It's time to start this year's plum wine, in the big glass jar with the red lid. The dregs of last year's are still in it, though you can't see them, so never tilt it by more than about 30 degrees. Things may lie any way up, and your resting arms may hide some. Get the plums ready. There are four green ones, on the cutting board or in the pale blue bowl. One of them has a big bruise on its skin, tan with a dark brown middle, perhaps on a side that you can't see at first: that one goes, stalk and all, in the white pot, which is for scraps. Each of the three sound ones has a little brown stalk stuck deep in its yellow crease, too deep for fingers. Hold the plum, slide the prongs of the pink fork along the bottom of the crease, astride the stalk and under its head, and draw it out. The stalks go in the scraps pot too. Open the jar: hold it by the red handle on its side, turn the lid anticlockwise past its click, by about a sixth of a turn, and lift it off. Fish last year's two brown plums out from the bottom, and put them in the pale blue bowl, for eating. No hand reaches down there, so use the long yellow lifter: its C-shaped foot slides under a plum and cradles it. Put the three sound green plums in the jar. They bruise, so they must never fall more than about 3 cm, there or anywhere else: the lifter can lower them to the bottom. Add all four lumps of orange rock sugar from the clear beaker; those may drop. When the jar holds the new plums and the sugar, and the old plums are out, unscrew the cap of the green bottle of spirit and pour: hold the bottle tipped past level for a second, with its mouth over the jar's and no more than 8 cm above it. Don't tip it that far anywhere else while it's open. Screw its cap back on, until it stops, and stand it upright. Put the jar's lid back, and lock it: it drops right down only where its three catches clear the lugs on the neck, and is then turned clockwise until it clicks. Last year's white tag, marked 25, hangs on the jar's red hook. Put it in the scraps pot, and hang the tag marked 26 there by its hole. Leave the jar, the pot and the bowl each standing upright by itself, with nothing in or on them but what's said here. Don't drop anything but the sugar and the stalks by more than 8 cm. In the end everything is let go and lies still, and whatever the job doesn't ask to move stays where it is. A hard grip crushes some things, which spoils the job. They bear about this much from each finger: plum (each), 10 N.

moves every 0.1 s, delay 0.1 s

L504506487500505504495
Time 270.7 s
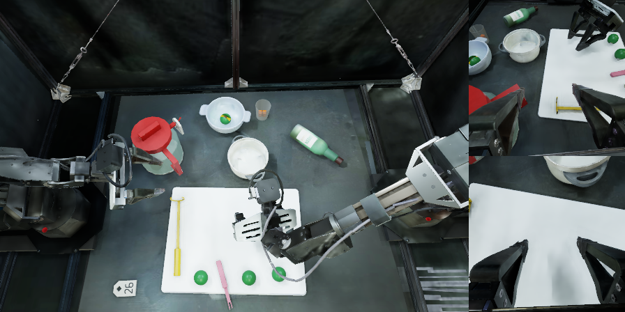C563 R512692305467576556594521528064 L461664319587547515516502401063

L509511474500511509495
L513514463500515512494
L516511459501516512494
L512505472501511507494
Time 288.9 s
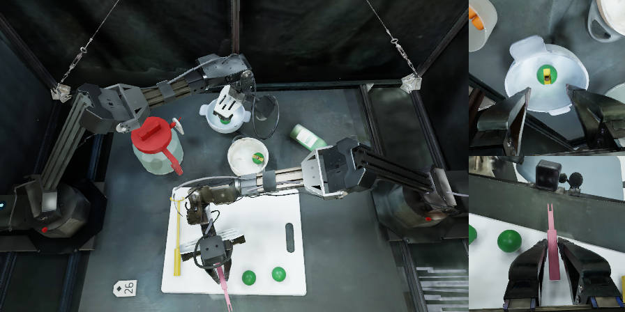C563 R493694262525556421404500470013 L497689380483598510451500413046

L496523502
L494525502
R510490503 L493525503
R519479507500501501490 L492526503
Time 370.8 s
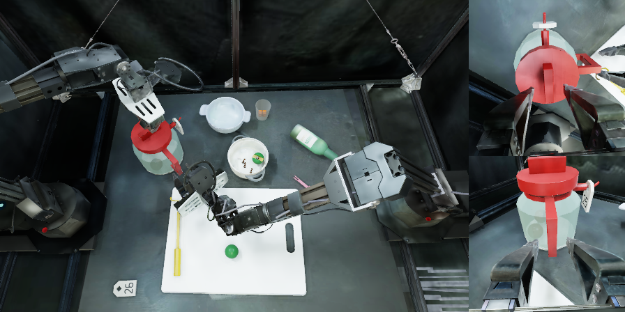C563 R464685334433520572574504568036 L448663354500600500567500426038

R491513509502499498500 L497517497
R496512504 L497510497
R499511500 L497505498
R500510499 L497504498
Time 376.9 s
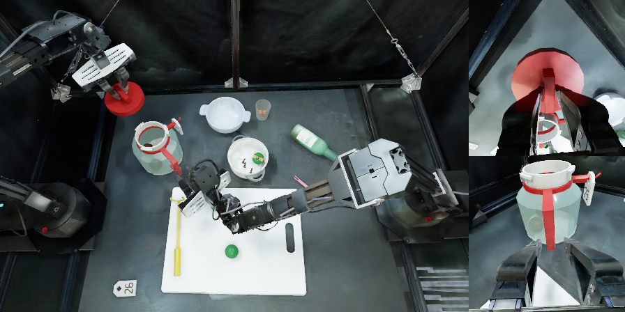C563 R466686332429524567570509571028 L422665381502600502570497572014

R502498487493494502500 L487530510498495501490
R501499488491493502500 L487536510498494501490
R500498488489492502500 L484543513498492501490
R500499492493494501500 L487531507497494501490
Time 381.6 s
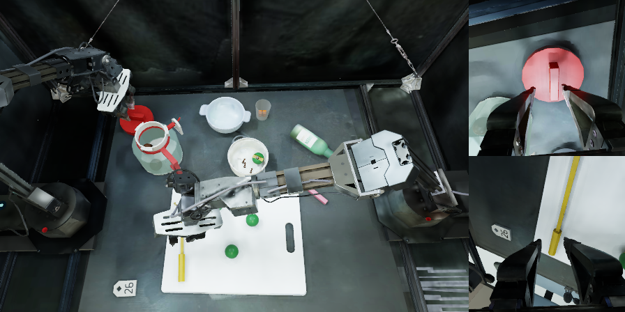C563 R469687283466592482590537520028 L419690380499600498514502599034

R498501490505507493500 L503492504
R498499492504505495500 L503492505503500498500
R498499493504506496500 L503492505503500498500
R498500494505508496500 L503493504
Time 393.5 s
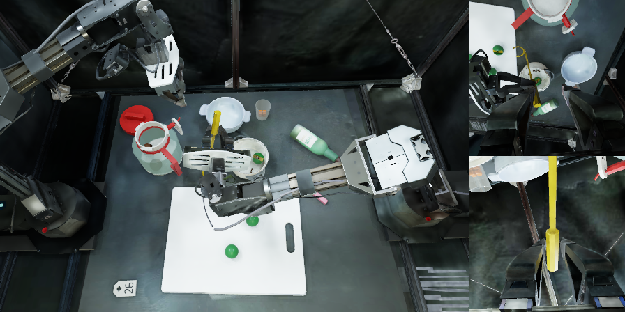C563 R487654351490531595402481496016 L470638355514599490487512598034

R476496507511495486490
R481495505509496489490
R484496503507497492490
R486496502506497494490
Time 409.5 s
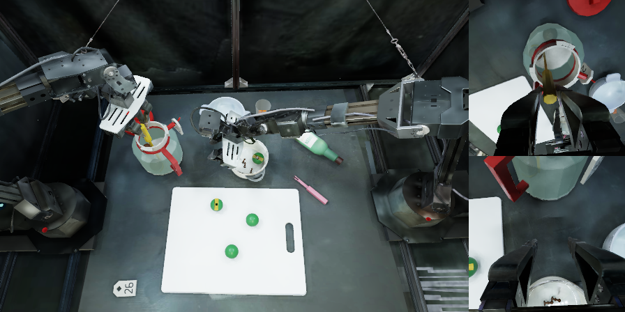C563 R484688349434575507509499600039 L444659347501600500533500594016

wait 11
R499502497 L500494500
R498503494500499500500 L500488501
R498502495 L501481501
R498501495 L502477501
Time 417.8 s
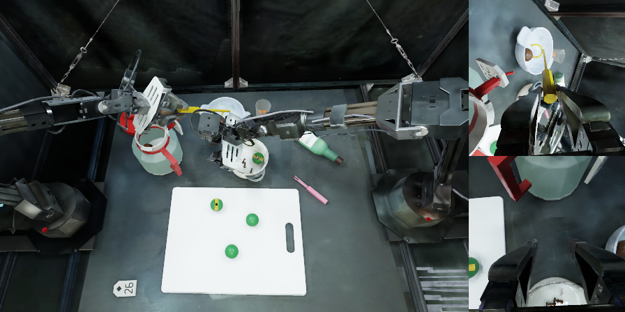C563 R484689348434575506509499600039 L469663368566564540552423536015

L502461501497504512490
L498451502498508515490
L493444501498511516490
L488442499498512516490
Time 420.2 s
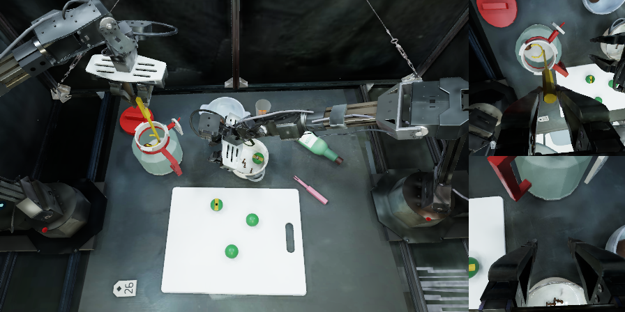C563 R484689348434575506509499600039 L449640353500600499599500487015

L500524501
L501523501
L500520501
L499519500
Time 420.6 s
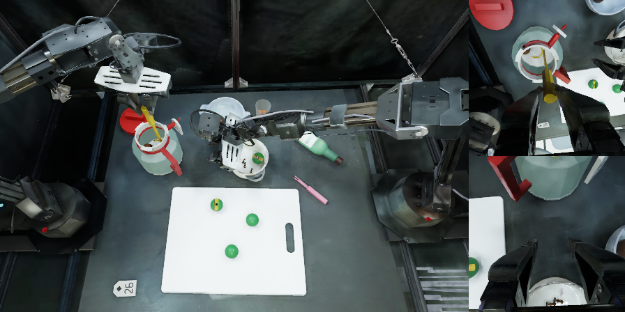C563 R484689348434575506509499600039 L450648353500600500599500487015

L499517500
L499511500
L499510500
L499509500
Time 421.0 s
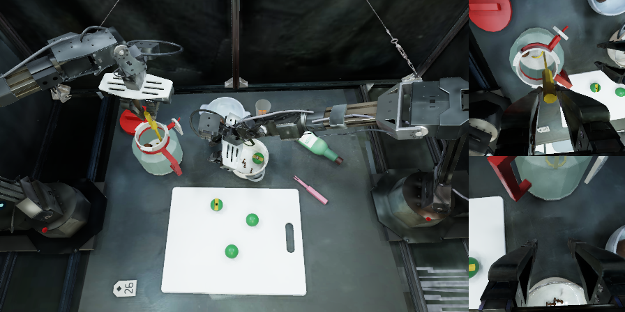C563 R484689348434575506509499600039 L450653353501600500599499487015

L499511500
L499511500
L499511500
L499510500
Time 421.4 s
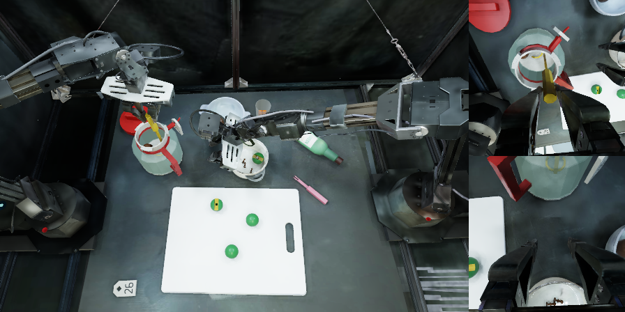C563 R484689348434575506509499600039 L450655353501600500599499487015

L499506500
L498505500
L498503500
L498503500
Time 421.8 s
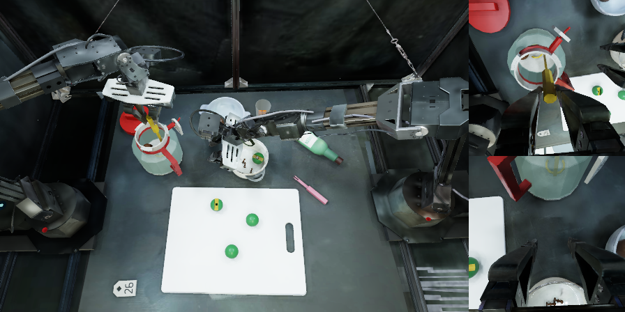C563 R484689348434575506509499600039 L450657353501600500599499487015

L499502500
L499502500
L499502500
hold
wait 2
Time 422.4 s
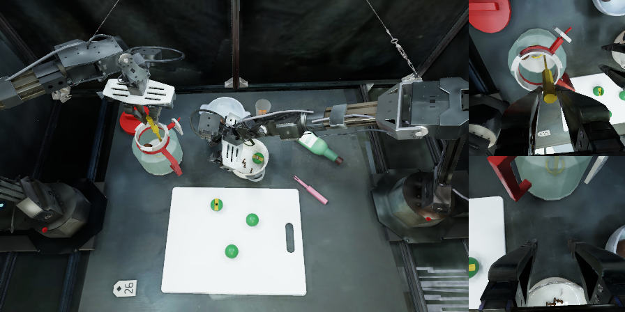C563 R484689348434575506509499600039 L450657354500600500599500487015

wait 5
L500503499
L499506500
L499504500
hold
L496500501
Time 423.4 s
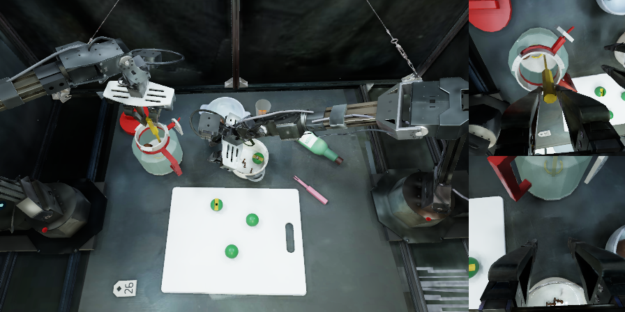C563 R484689348434575506509499600039 L449659353499600499599501487015

L493500502
L490499503
L489498503
L491498502
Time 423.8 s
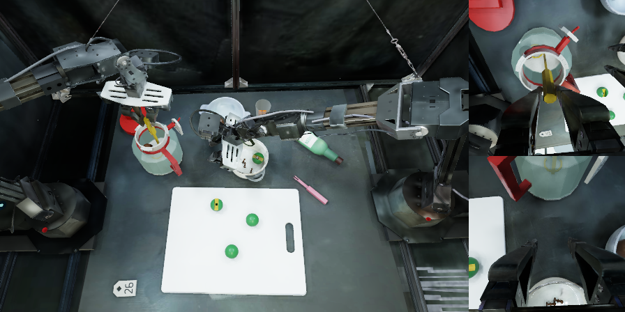C563 R484689348434575506509499600039 L447659354499600499599501487015

L492498502
L492498501
L492498501
L492498502
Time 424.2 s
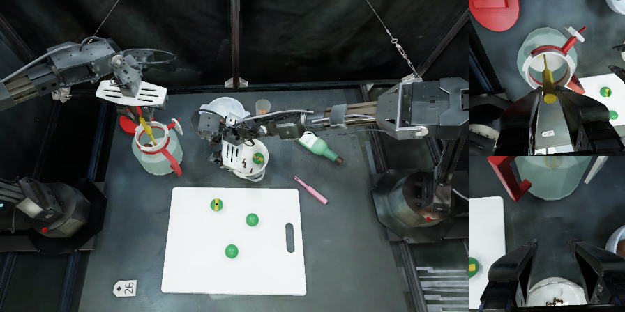C563 R484689348434575506509499600039 L444659354499600499599501487015

L491498502
L492498502
L495498501
L497498501
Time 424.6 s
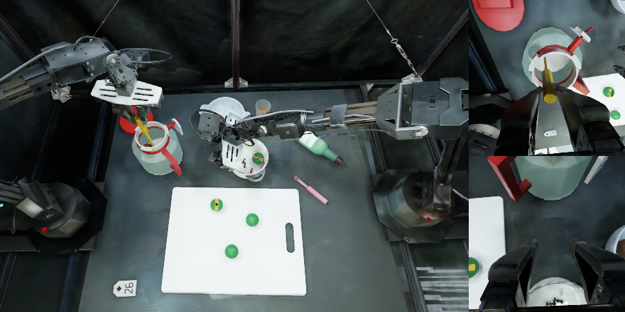C563 R484689348434575506509499600039 L442659354499600499599501488015

L499498500
L499498500
L499498500
L499498500
L500498500
hold
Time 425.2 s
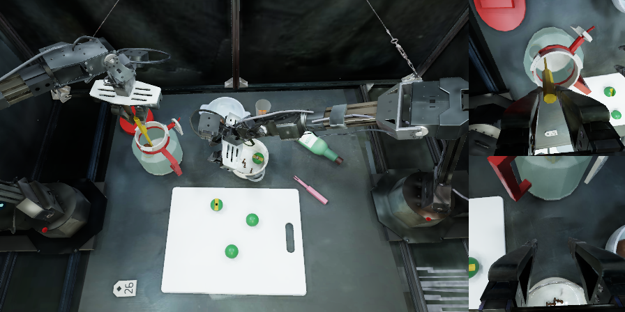C563 R484689348434575506509499600039 L441659354499600499599501487015

hold
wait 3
L500494500
L500488500
L500481501
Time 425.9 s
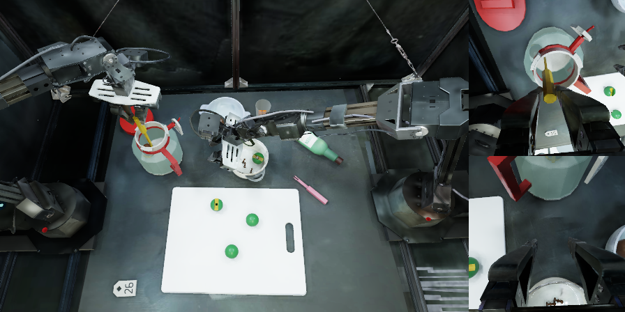C563 R484689348434575506509499600039 L441659354499600499599501487015

L502476502
L506470500
L510464499
L520462495
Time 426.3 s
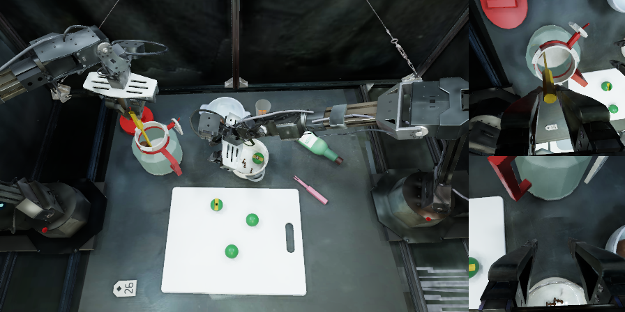C563 R484689348434575506509499600039 L441651354499600499599501487015

L529462490
L524462491
L515461495
L507454499
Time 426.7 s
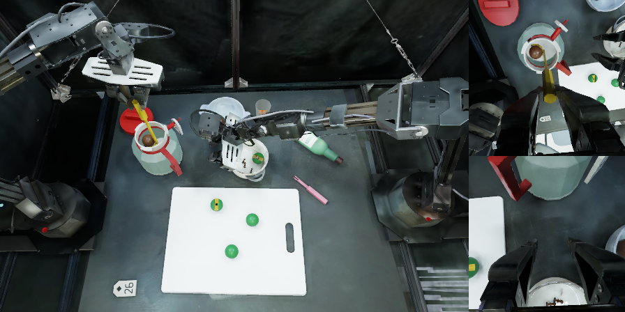C563 R484689348434575506509499600039 L448638352500600500599500487015

L505449500
L509454502501499498490
L514462505501499497490
L526474511502497495490
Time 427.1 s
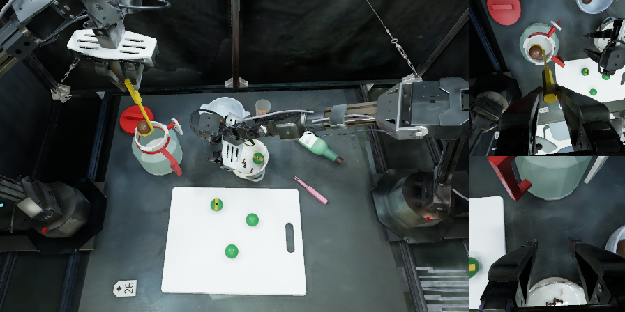C563 R484689348434575506509499600039 L449622353500600500599500487015

L534482515503496494490
L527490511502498496490
L528497511501498496490
L534500513502498496490
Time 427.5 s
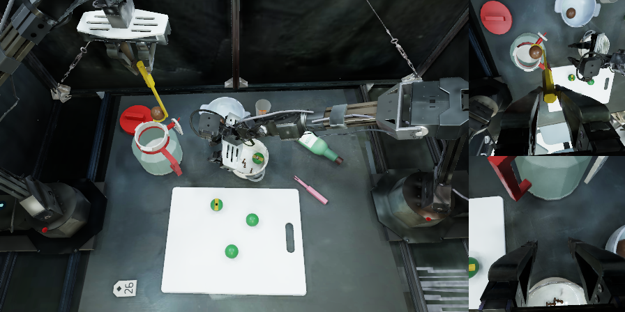C563 R484689348434575506509499600039 L457616358505600503599495491015

L536501514502498496490
L537504514502498495490
L538507515502497495490
L535508514502498495490
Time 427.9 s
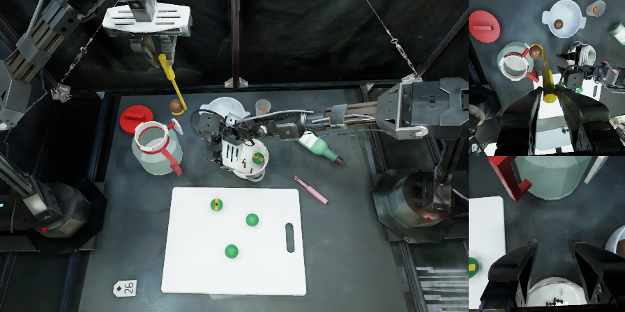C563 R484689348434575506509499600039 L468618364509599506599492494015

L535510513502498495490
L536513514502498495490
L534513512502498496490
L533516511502498496490
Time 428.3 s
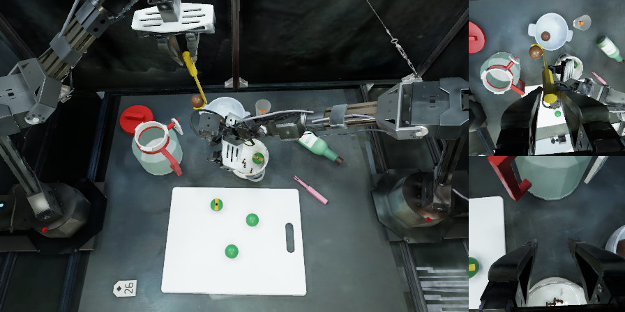C563 R484689348434575506509499600039 L478623371512599508599488498015

L533518511503498495490
L531517510503498494490
L528521509503498494490
L526526508502498495490
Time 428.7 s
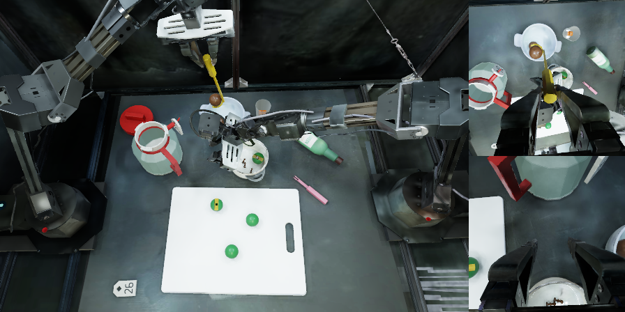C563 R484689348434575506509499600039 L488630376517598511599483500015

L523527506501498496490
L517528509497499499490
L513528511493500501490
L508528514490500501490
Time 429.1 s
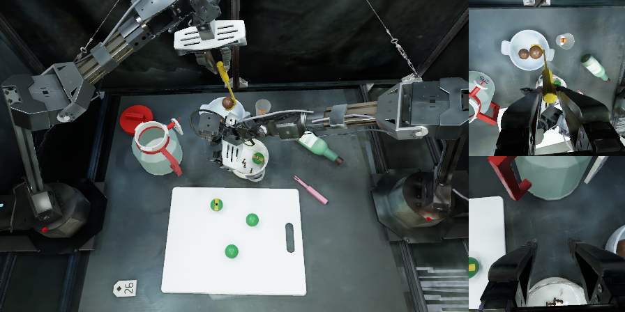C563 R484689348434575506509499600039 L495640379519598510598481502015

L505523518490501499490
L495515513494501494490
L487509506497500489490
L482503500500500484490
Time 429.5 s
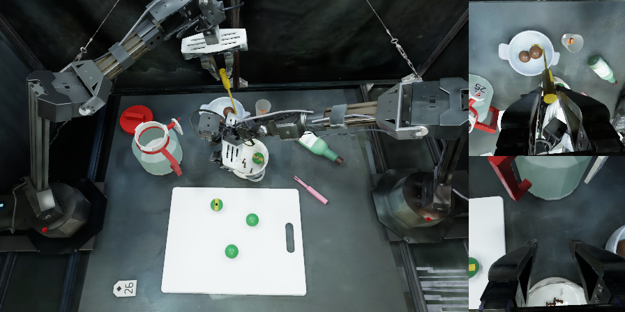C563 R484689348434575506509499600039 L494652384519598499598481504015

L479497498501500482490
L478498498501499481490
L477499499501499481490
L476500499501499481490
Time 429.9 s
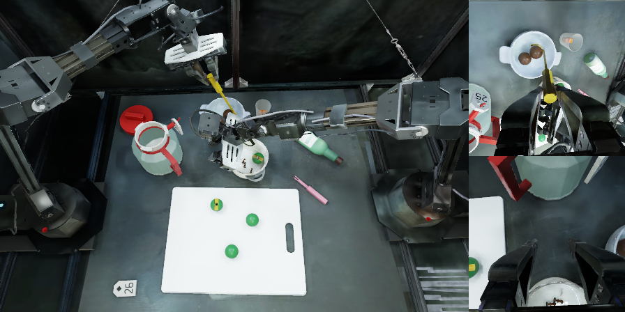C563 R484689348434575506509499600039 L487656384537593499593463503015

L476500499501499481490
L477501499500498480490
L479503499500498480490
L487500499500498486490
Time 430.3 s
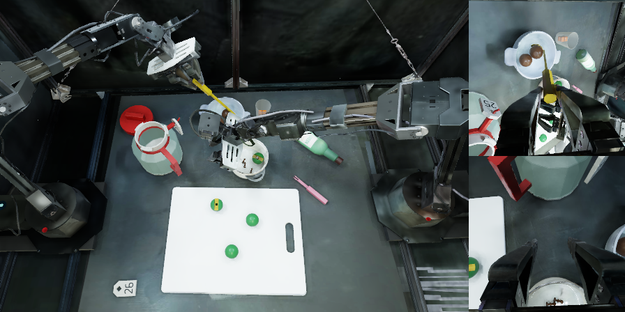C563 R484689348434575506509499600039 L478659384556583500583444502015

L490500499500498488490
L491501497500500488490
L490501498500500488490
L493499501500498491490
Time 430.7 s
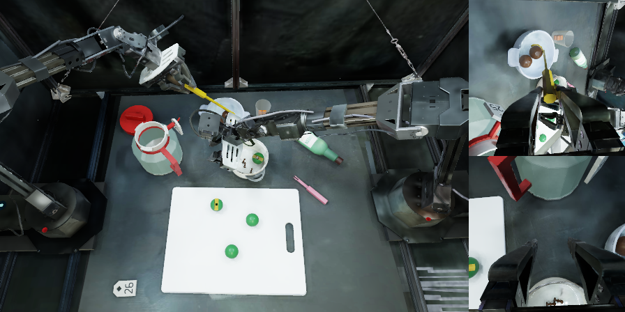C563 R484689348434575506509499600039 L473662383567574501574433501015

L495498501500498492490
L496497500500499492490
L496498500500500492490
L496497500500499493490
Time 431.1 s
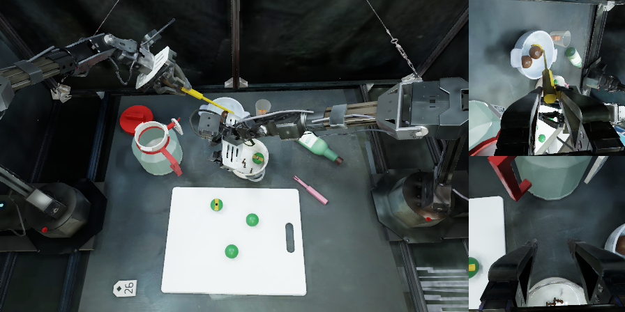C563 R484689348434575506509499600039 L470663383573569501569427502015

L495498499500499493490
L495498500500499493490
L497496501500499494490
L500495500500499496490
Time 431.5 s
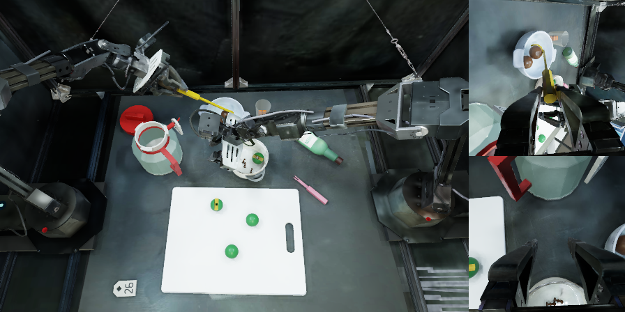C563 R484689348434575506509499600039 L468665383577564502564423502015

L502495499
L503494499
L503494499
L503494499
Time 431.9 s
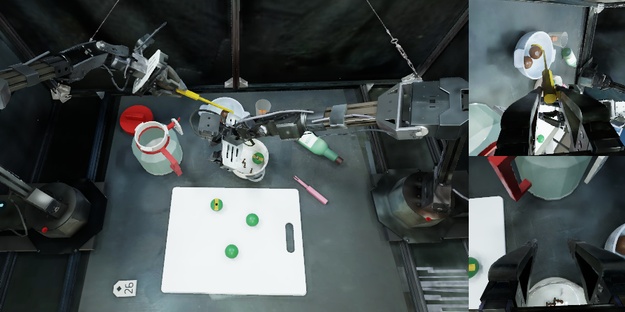C563 R484689348434575506509499600039 L468665383578563502563422503015

L502495499
L502497499
hold
hold
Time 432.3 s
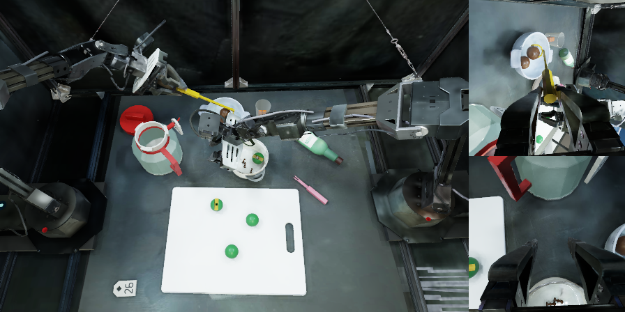C563 R484689348434575506509499600039 L468663384579562503562421503015

hold
hold
hold
L499486499500501506490
L498472498500501511490
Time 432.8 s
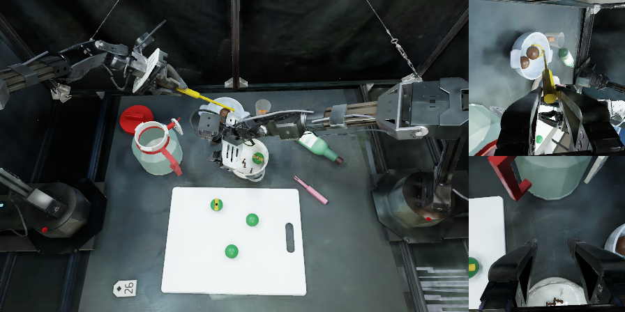C563 R484689348434575506509499600039 L468663383578563502563422503015

L494460493503502511490
L488457489505502510490
L478457480507503508490
L471457471508504507490
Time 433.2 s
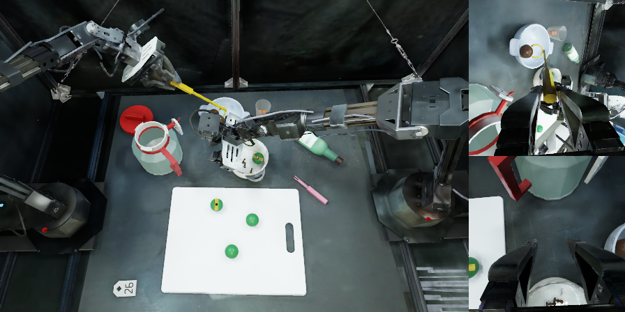C563 R484689348434575506509499600039 L465652379569572501572431502015

L469458463509505506490
L469464457509505506490
L475473459507505506490
L480480464506505506490
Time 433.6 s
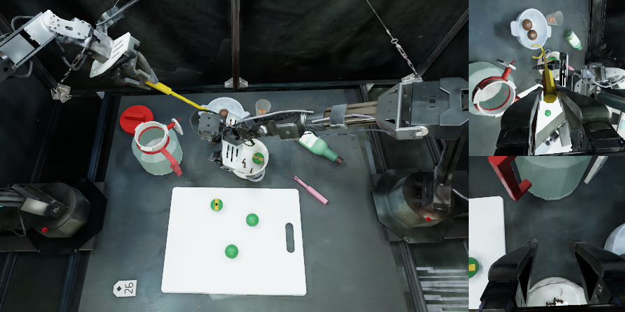C563 R484689348434575506509499600039 L455636365565576506576436490015

L484485468505505506490
L487486468505507507490
L490486467505509508490
L493486469506510509490
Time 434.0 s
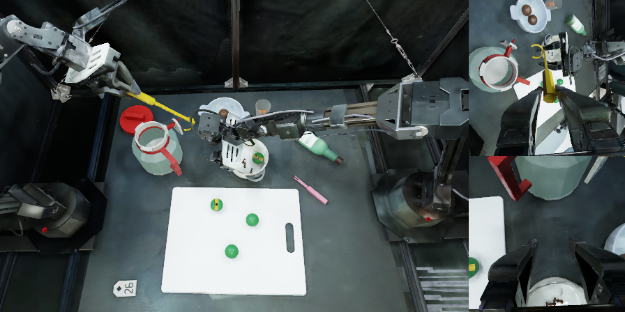C563 R484689348434575506509499600039 L449629352560580506579443479015

L496485469507511508490
L499485467507512508490
L500488472506510508490
L504491471506512508490
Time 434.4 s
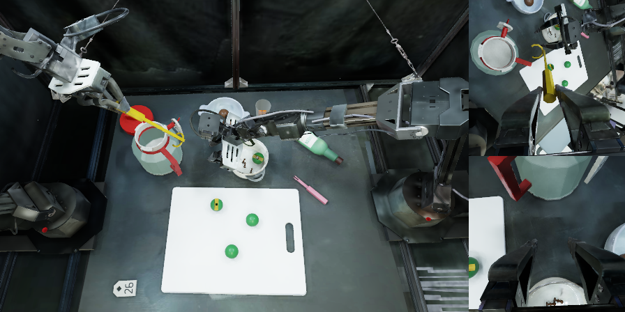C563 R484689348434575506508499600039 L448624338553585504580452463015

L507493469506513509490
L508495476504511507490
L514498476504512508490
L519502476504512510490
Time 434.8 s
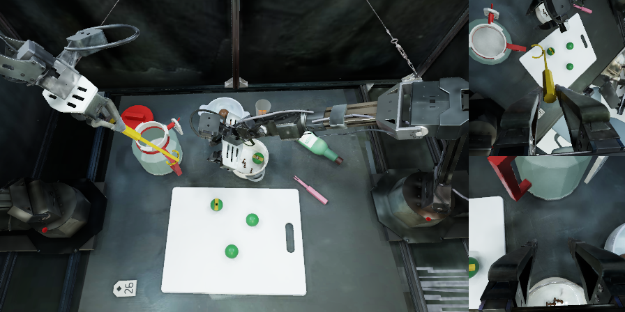C563 R484689348434575506508499600039 L449621327546589501576462448015

L518503479503510508490
L523506480502508509490
L528509482501507510490
L532511479500508511490
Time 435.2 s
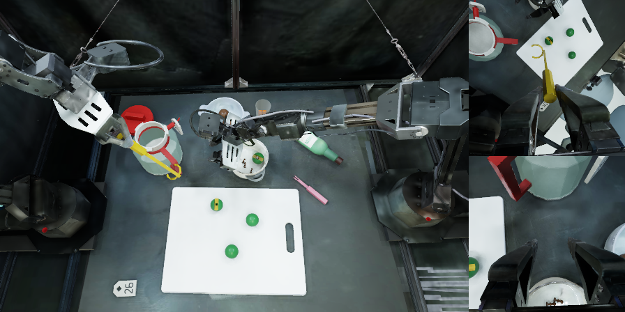C563 R484689348434575506508499600039 L455622318537593497572470437015

L534513481501506510490
L537516484501503510490
L538517484501502510490
L529512489501501507490
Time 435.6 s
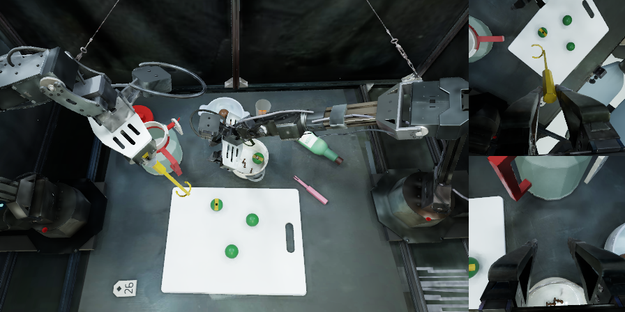C563 R484689348434575506508499600039 L466626311525597494569478431015

L529514491502501507490
L533516490503500508490
L538520488503500509490
L528515490502500506490
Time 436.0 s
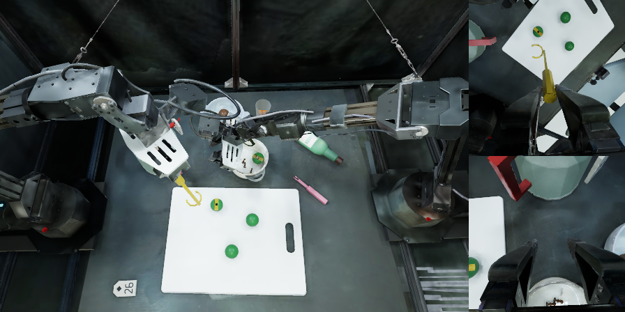C563 R484689348434575506508499600039 L476631306516599494569485429015

L528516493503499505490
L533518494503497506490
L537523492504497507490
L527517494503498505490
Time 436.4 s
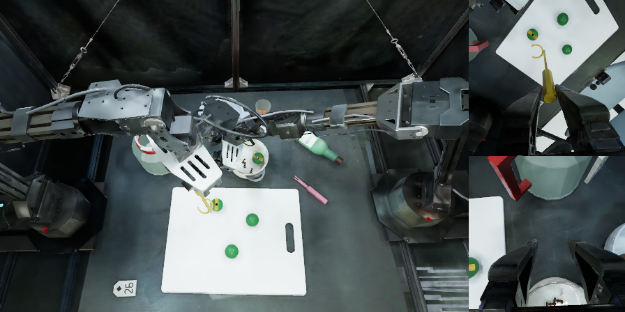C563 R484689348434575506508499600039 L485637303508600495570491429015

L527518496503498504490
L531521498503496504490
L533523498504496504490
L523515498503497502490
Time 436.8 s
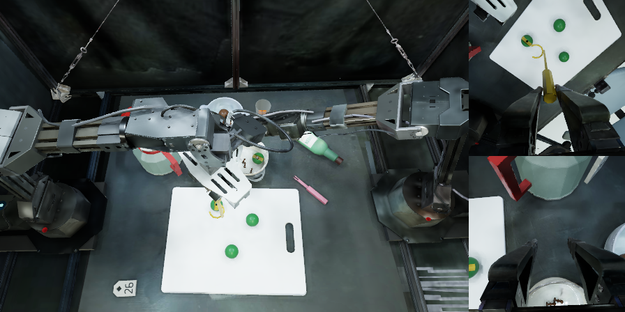C563 R484689348434575506508499600039 L495644302502600497571496430015

L515516499502498501490
L511517500
L511519501502498501490
L507516501502497501490
